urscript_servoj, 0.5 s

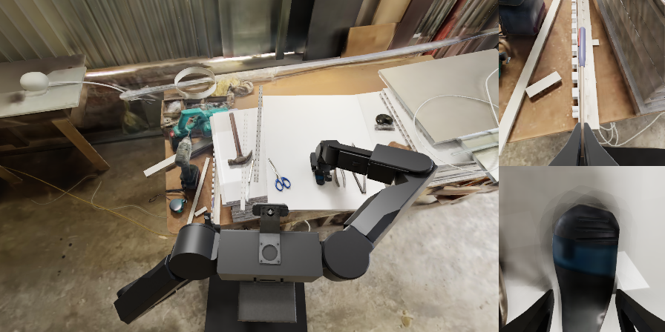R joints -94 46 112 -106 66 53 -58, 426 -248 257, 1 -1 -100, -4 100 -1, 52. L joints -25 -39 -43 127 18 55 -27, 221 223 109, 77 2 -64, 2 -100 -1, 2. Camera -165 50 1281, 51 1 -86, 2 -100 0
servoj([-1.6484, 0.7947, 1.9521, -1.8415, 1.1544, 0.9166, -1.0157]) # right
rq_move(122) # right
servoj([-0.4278, -0.6841, -0.7584, 2.2182, 0.3167, 0.9675, -0.4695]) # left
rq_move(249) # left

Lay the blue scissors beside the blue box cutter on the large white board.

servoj([-1.7111, 0.7914, 1.9450, -1.8690, 1.1427, 0.9409, -1.0686]) # right
rq_move(119) # right
servoj([-0.4392, -0.7241, -0.7444, 2.2470, 0.3370, 0.9573, -0.4642]) # left
rq_move(255) # left
